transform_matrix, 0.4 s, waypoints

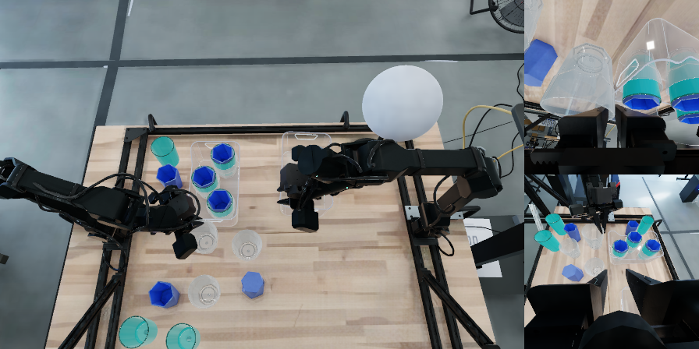R 6 -25 296, 6 67 -74, 100 -5 4, 26. L -12 190 165, 19 -64 -75, 92 39 -9, 7. Camera -285 20 1018, 43 0 -90, -1 -100 -1
right matrix: 0.008 0.998 0.060 0.006 0.743 -0.046 0.668 -0.025 0.670 0.039 -0.742 0.296; gripper: 0.026
left matrix: -0.346 0.918 0.193 -0.012 0.669 0.386 -0.635 0.190 -0.658 -0.091 -0.748 0.165; gripper: 0.007

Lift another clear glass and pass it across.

right matrix: 0.007 0.998 0.059 0.006 0.743 -0.045 0.668 -0.025 0.669 0.040 -0.742 0.296; gripper: 0.027
left matrix: -0.352 0.914 0.202 -0.002 0.662 0.395 -0.637 0.174 -0.662 -0.091 -0.744 0.185; gripper: 0.000
